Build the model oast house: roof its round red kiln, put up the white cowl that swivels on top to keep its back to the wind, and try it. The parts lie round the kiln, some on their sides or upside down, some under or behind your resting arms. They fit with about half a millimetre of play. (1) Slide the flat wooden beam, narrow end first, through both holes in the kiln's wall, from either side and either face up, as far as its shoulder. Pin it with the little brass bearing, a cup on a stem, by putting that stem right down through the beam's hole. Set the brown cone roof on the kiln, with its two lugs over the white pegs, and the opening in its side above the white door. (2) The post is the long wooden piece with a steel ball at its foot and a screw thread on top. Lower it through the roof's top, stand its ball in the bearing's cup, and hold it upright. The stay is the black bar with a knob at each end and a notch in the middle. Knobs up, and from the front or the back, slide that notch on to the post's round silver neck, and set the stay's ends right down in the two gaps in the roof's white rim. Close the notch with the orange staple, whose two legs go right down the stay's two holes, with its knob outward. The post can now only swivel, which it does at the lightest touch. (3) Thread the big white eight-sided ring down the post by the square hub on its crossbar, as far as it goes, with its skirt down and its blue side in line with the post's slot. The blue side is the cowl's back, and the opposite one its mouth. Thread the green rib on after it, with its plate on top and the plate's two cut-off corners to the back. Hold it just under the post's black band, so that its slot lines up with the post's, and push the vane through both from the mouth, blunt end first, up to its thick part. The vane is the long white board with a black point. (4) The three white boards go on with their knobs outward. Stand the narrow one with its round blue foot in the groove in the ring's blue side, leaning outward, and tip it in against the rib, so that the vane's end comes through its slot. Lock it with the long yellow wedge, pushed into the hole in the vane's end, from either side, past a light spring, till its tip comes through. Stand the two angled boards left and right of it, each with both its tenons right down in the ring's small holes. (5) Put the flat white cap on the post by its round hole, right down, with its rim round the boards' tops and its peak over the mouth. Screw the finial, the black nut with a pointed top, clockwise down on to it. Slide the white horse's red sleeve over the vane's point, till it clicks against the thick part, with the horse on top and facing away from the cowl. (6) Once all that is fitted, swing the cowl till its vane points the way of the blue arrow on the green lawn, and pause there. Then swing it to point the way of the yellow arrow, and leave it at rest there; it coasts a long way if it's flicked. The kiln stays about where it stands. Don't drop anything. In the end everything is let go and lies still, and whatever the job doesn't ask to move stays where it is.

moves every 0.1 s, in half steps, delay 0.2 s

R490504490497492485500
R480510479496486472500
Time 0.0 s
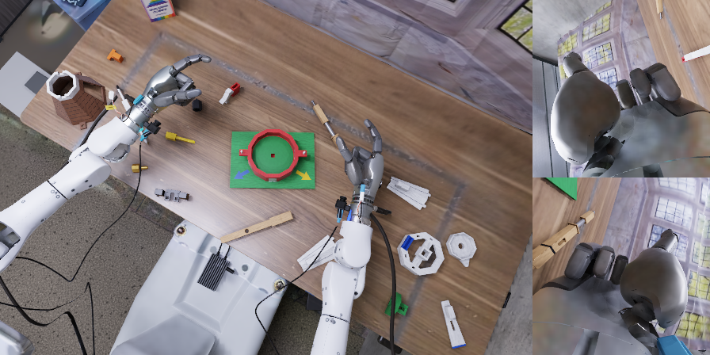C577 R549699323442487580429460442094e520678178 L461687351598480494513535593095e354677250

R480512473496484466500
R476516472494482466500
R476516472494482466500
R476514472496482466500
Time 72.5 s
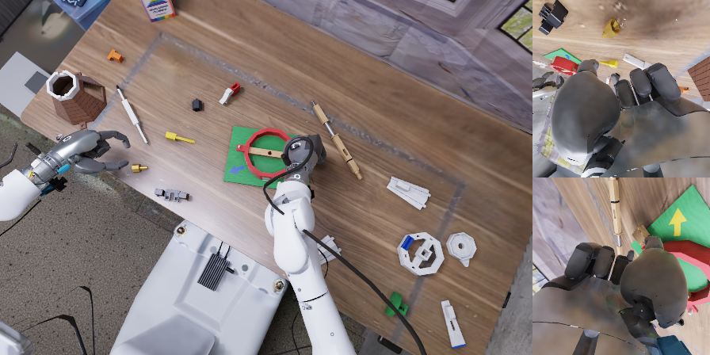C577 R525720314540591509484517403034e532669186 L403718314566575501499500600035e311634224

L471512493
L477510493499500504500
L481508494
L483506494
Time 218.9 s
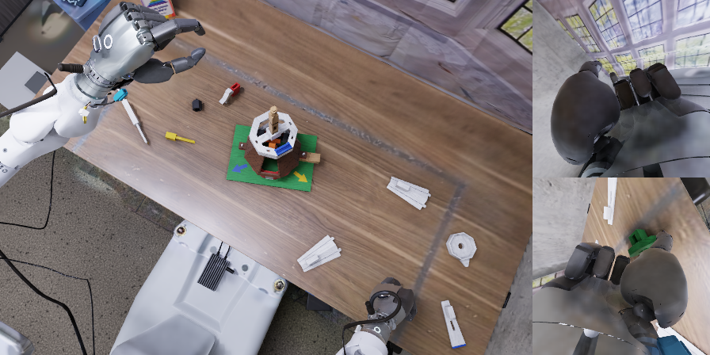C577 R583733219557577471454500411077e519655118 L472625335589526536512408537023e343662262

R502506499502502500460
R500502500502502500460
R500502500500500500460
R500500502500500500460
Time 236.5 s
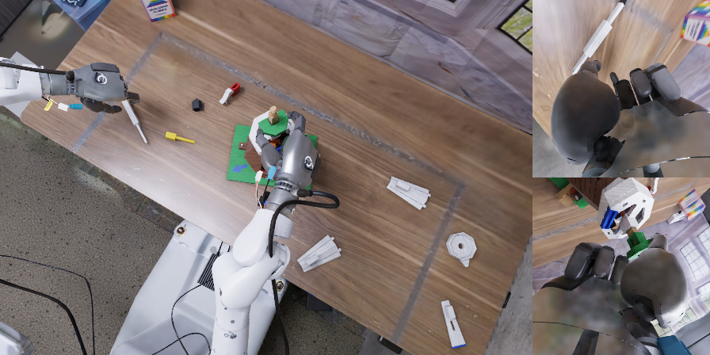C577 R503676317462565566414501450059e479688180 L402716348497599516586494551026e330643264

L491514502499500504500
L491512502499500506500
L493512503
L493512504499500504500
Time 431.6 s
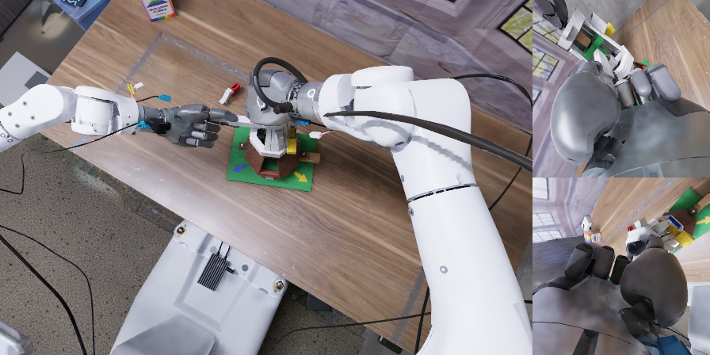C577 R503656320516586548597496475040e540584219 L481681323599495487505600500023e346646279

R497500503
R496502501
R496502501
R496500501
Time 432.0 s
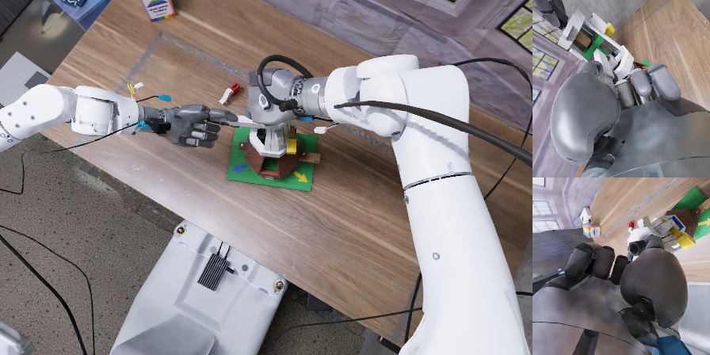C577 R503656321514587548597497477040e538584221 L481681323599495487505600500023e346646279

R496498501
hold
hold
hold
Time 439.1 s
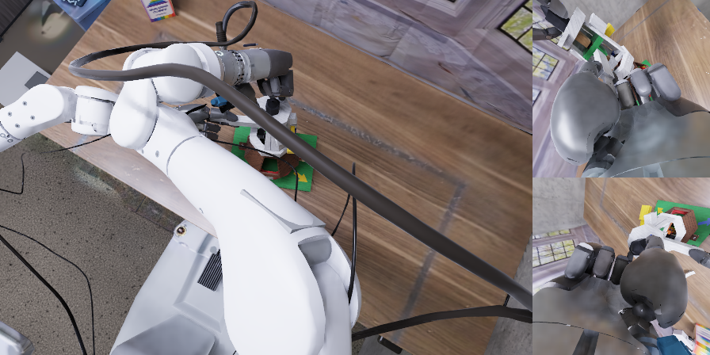C577 R502657322541586469442498418039e509577237 L481681323599495487505600500023e346646279

R495500495499460498500e549478466
R495498495499458498500e548478462
R499498494497460497500
R503500495499460496500
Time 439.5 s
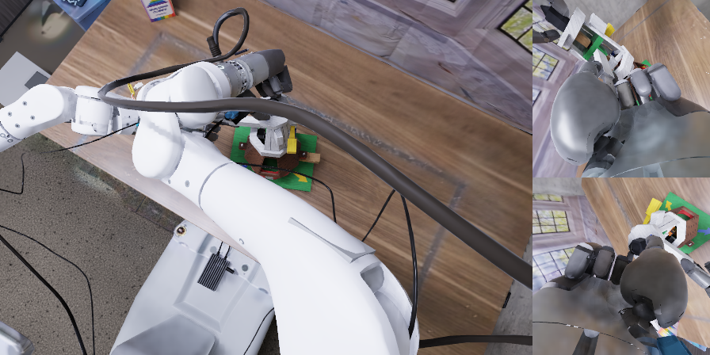C577 R501657323549585480465498406039e519575232 L481681323599495487505600500023e346646279

R501500494499460496500
R500502492499462498500
R501500494499462498500
R503502495499462496500
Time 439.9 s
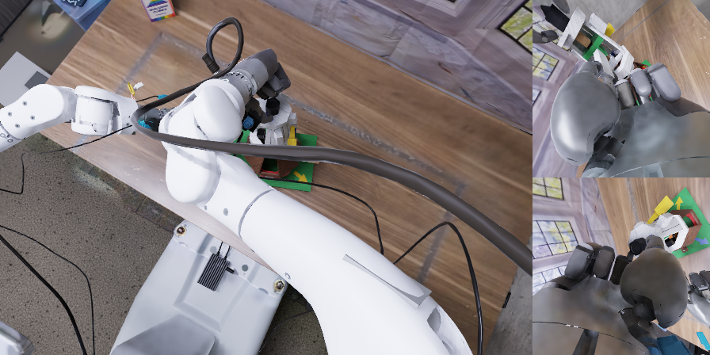C577 R501657322554584495493498400039e528572224 L481681323599495487505600500023e346646279

R503502495501462496500
R503502495501460496500
R503502495500462498500
R503500495500462498500
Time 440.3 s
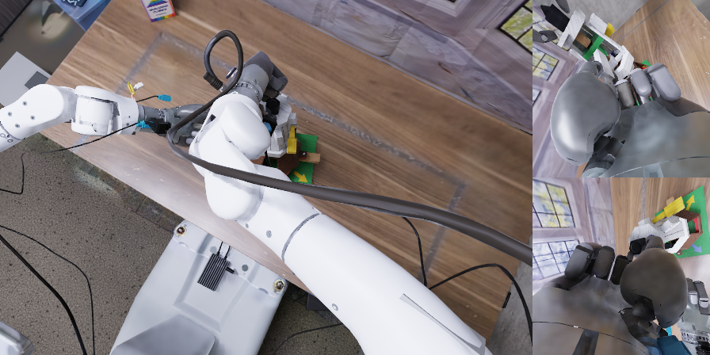C577 R501657322556582511522499402039e535571216 L481681323599495487505600500023e346646279

R505500497501462496500
R509498498501462496500
R509500498500464498500
R508500500500464498500e521516480
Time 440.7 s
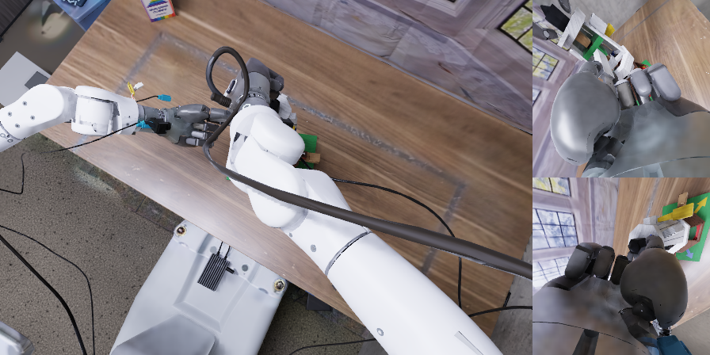C577 R500657321552581528549498413039e541572210 L481681323599495487505600500023e346646279

R508500500503464497500e518516486
R504500501502462499500
R504500501502462499500
R508502502502464499500
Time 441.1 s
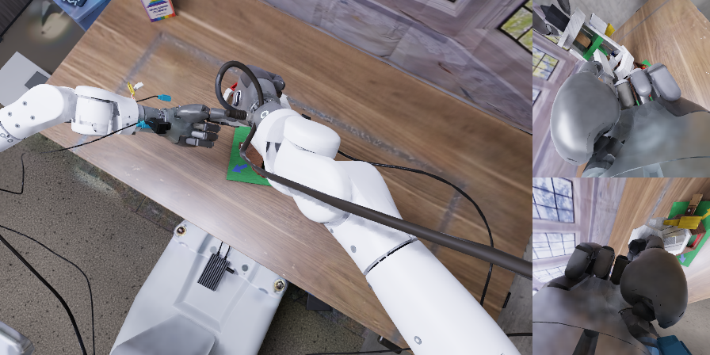C577 R500657321543579543571499430039e543574206 L481681323599495487505600500023e346646279

R506502499500464498500
R506502499500464498500
R505502503502464499500
R501502502502462500500e500520518
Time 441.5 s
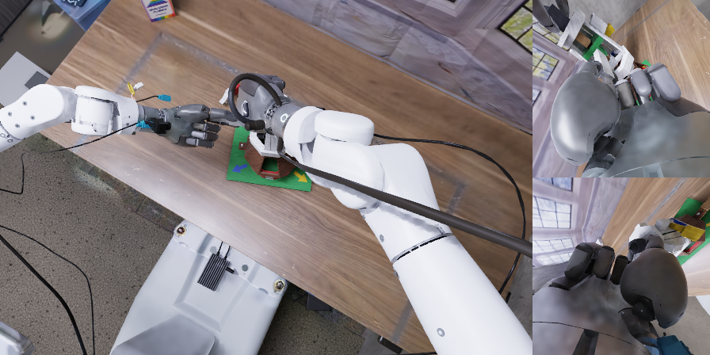C577 R502657321531578554588498452039e544575207 L481681323599495487505600500023e346646279

R500502502502462500500e497522522
R499500506504462501500
R497500505502478500500
R499500506
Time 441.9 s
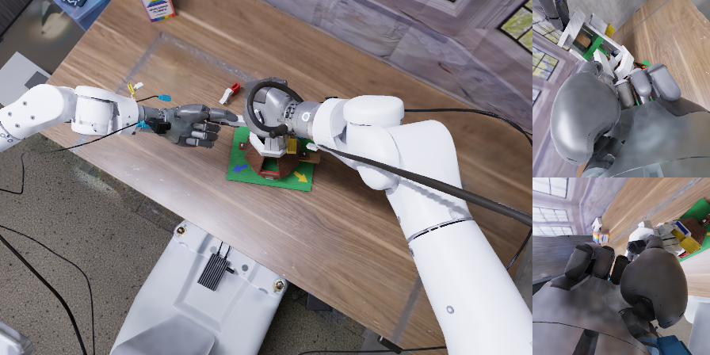C577 R502657321515577562598498479039e543578210 L481681323599495487505600500023e346646279

R496498501
R496500501
R496500501
R496500501
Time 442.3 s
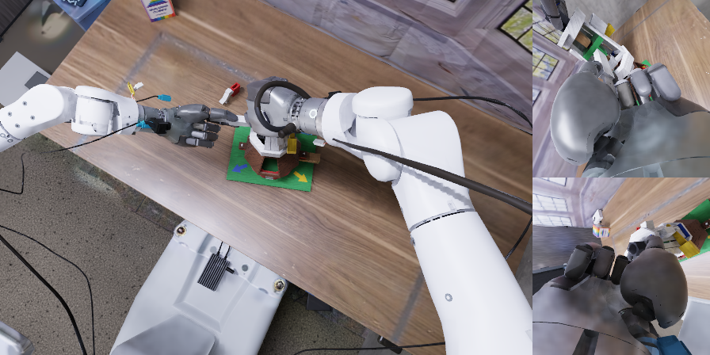C577 R502657321513577563598499481039e543579212 L481681323599495487505600500023e346646279

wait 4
R498500501
R495500503
R496500501500500500481
R498500501500500500481
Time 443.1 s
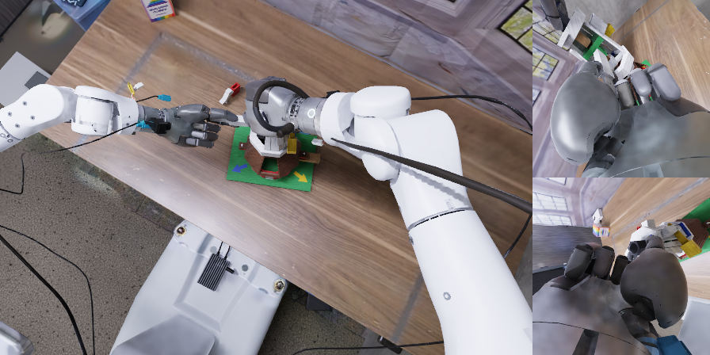C577 R501657321513577563598499481039e542579212 L481681323599495487505600500023e346646279

R500500500500500500494
hold
hold
hold
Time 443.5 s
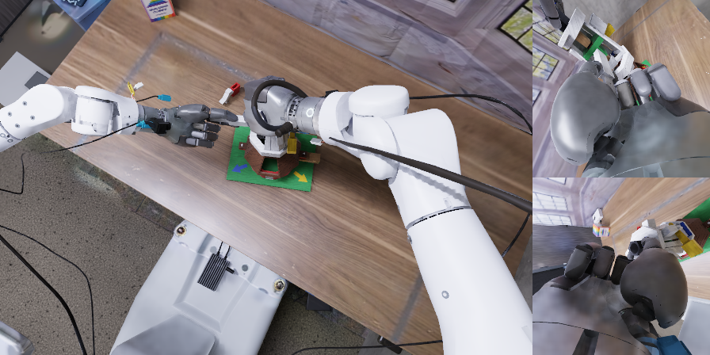C577 R501657322513577563598499481024e542579212 L481681323599495486505600500023e347646280

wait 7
L503500505500506500490
L504500511500514500490
L503500515500518500490
L503500515500520500490
L505500515500520500490
L505500515500518500490
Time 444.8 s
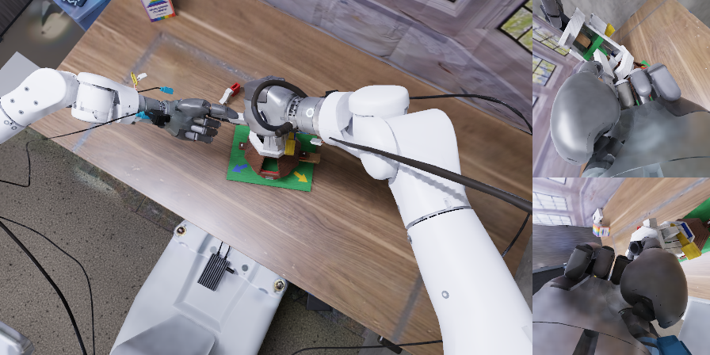C577 R501657321513577563598499481024e542579212 L481681325597495476505600500023e351645283

L507498516500518500490
L507500514498518500490
L507498514498518500490
L507498514500518500490
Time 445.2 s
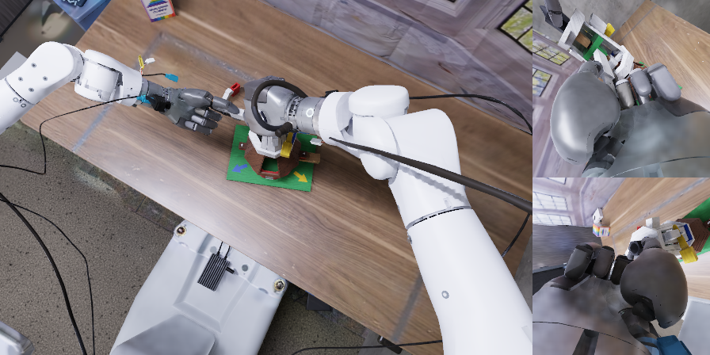C577 R501657321513577563598499481024e542579212 L482681328592495461506600500023e360643289

L509498514500518500490
L509498514498518500490e548458534
L506498508498512501490e528466523
L503498503
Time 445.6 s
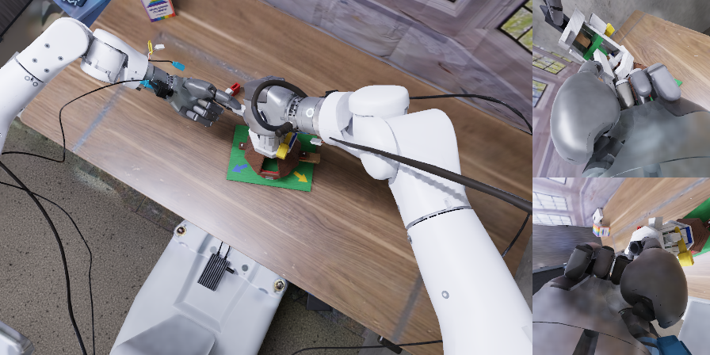C577 R501657322513577563598499481024e542579212 L483681330587494451506600498023e367640293

hold
hold
hold
R500500500500508500500
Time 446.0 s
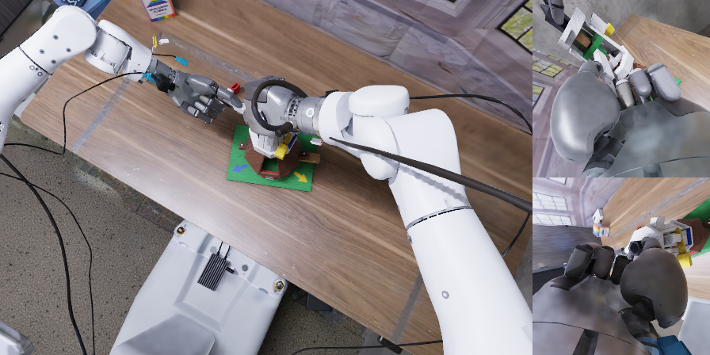C577 R501657322513577563598499481024e543579212 L483681331586495449505600498023e370637295

R500498500500514500500
R499498498500514500500
R499498498500514500500
R496498499500516500500
R496498499500516500500
